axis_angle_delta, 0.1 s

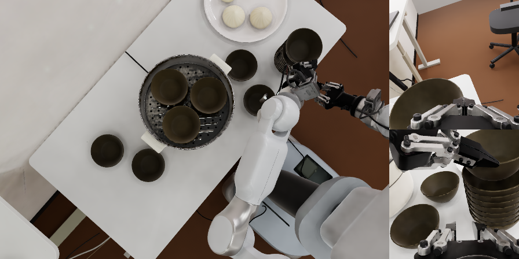R 349 -260 126, 81 12 -58, 1 -98 -19, 27. L 389 -312 201, 0 -83 -56, -95 17 -25, 3. Camera 482 159 1201, 4 -5 -100, -73 -68 0

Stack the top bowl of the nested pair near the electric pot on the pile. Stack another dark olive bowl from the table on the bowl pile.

right position: 0.5 4.8 -1.6; rotation: 0.70 0.01 0.71 2.2; gripper: 2.8
left position: 0.0 0.2 -2.4; rotation: 0.50 0.81 0.31 0.4; gripper: 0.0
